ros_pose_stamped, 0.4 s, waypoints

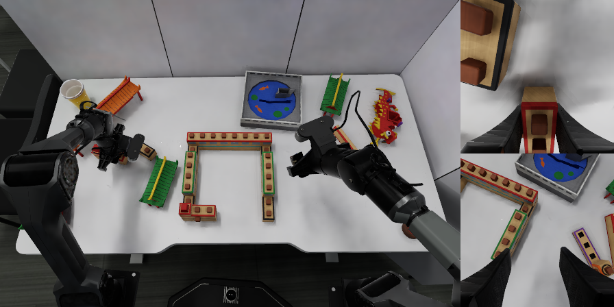R 299 -166 203, 48 23 -85, 42 -91 0, 51. L 378 360 21, 3 13 -99, -98 22 0, 31. Camera 2 -5 852, 42 2 -91, 1 -100 -2
right_pose: {position: {x: 0.2988, y: -0.1664, z: 0.2030}, orientation: {x: -0.938, y: -0.207, z: -0.270, w: 0.061}}
right_gripper: {position: 0.0514}
left_pose: {position: {x: 0.3775, y: 0.3601, z: 0.0210}, orientation: {x: -0.623, y: 0.779, z: 0.040, w: 0.051}}
left_gripper: {position: 0.0311}

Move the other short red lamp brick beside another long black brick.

right_pose: {position: {x: 0.2985, y: -0.1662, z: 0.2028}, orientation: {x: -0.938, y: -0.207, z: -0.270, w: 0.061}}
right_gripper: {position: 0.0516}
left_pose: {position: {x: 0.3791, y: 0.3552, z: 0.0425}, orientation: {x: -0.615, y: 0.785, z: 0.041, w: 0.054}}
left_gripper: {position: 0.0000}
